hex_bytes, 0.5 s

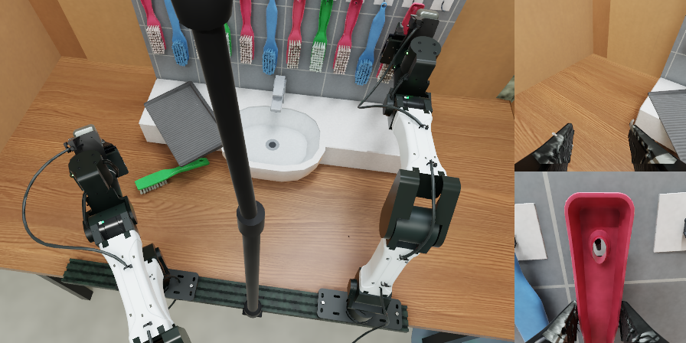R 343 583 732, 17 -2 99, 98 6 -16, 26. L -370 695 476, -44 26 86, 89 0 46, 45. Camera 981, 0 86 51, 100 0 0

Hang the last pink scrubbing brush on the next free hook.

7EC7F986E7FF7F97FCC82800800800800800800879
